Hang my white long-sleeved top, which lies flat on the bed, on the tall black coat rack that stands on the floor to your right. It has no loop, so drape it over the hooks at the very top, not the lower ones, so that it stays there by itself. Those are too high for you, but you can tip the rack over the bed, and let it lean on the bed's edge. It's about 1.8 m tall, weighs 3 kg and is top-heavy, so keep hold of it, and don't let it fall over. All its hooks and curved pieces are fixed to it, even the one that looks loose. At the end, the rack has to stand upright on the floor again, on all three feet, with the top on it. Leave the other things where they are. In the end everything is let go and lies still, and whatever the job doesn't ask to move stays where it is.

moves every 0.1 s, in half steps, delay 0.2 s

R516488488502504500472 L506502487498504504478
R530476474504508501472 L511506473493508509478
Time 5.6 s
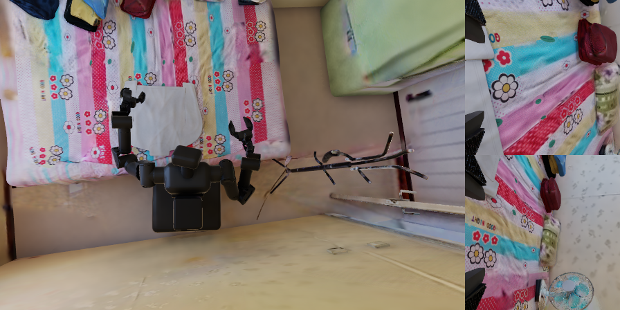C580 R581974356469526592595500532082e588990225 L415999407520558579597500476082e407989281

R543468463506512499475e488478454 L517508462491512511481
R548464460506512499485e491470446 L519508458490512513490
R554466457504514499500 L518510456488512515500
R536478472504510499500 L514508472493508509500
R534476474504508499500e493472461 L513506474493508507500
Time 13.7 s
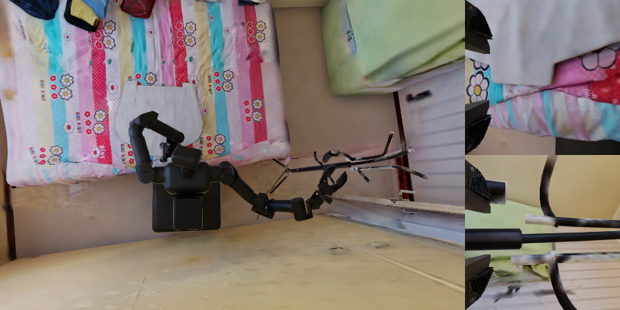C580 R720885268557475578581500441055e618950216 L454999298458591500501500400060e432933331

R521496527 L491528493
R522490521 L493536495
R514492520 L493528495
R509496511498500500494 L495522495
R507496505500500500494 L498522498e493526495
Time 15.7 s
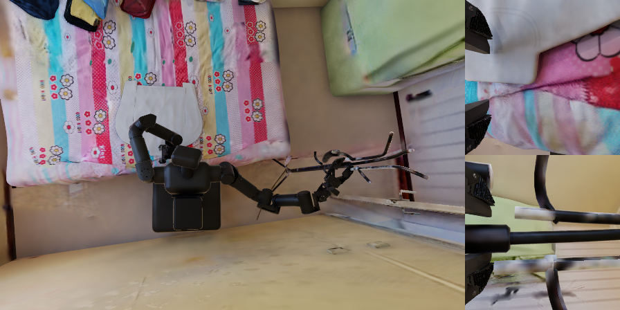C580 R727881278556476579581500442045e623945222 L451999296458591500501500400060e430947329

hold
L500506500
L500512500
L500514502
L500514502
L500514500
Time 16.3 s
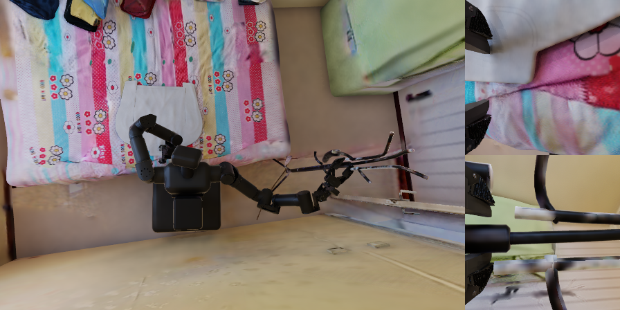C580 R727881278557476579581500442045e623945222 L451999296458591500501500400060e430948329

L500514500
L500500500
L500500500
hold
hold
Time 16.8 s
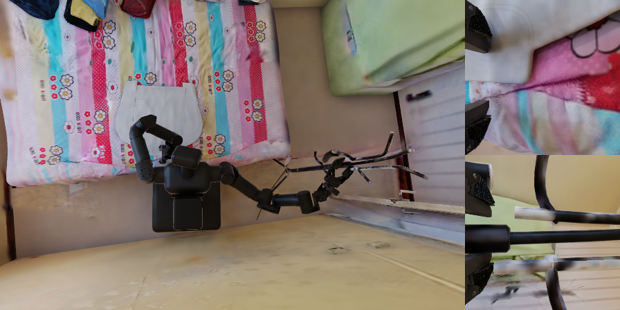C580 R727881278557476579581500441045e623945222 L451999296458591499501500400061e430949328

hold
L500502500500500500460
L500502500500500500460
L500498498500500500460
L498500488496498501460e500508498
L496502481494498501470
L496504483496498501473
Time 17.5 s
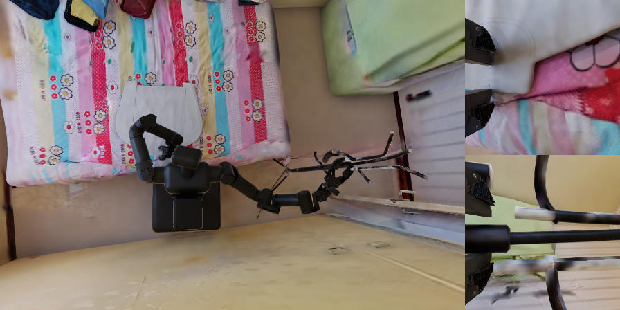C580 R727881278557476579581500441045e623945222 L452999299458591502500503400029e430948329

L495504493498498500483
L496502501500498500492
L494496501500498500492
L496496501500500500492
L498498502e504510499
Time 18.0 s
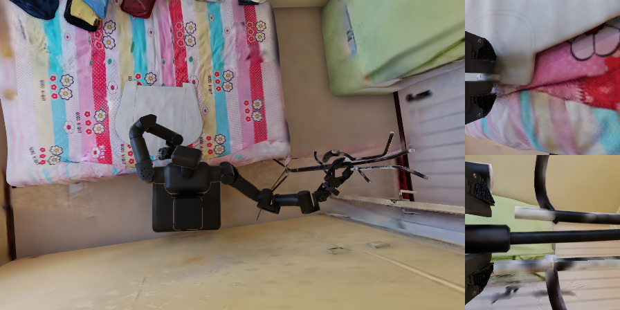C580 R727881278557476579581500441045e623945222 L452999296458591499501500400009e430948328

L498500502e504510499
Le506508499
Le508506501
L500500500
hold
